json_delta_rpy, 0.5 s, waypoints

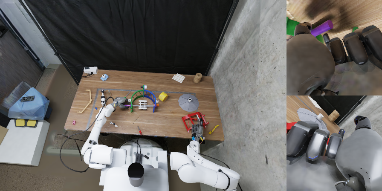R 397 -478 160, 92 13 38, -40 19 90, 36, tips -75 -140 230, -71 -185 231, -31 -138 134, -12 -143 127, 7 -146 125. L 562 165 27, 1 -39 -92, 100 -1 1, 36, tips -54 148 220, -53 194 221, -18 147 127, 0 153 117, 17 159 112. Camera -125 -11 1378, 51 2 -86, 5 -100 1

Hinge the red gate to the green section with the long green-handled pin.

{"right": {"position": {"x": -61.0, "y": -7.9, "z": -47.3}, "rotation": {"roll": 9.9, "pitch": 16.6, "yaw": -12.0}, "grip": 0.41, "thumb": {"thumb_x": 0.4, "thumb_y": -0.9, "thumb_z": -0.1}, "index": {"index_x": 0.1, "index_y": 0.3, "index_z": 0.0}, "little": {"little_x": 0.0, "little_y": -0.2, "little_z": -0.2}}, "left": {"rotation": {"roll": 0.0, "pitch": 0.1, "yaw": 0.0}, "grip": 0.40, "thumb": {"thumb_x": 0.1, "thumb_y": 0.2, "thumb_z": 0.0}, "index": {"index_x": 0.2, "index_y": -0.4, "index_z": -0.1}, "ring": {"ring_x": 0.0, "ring_y": -0.1, "ring_z": 0.1}}}
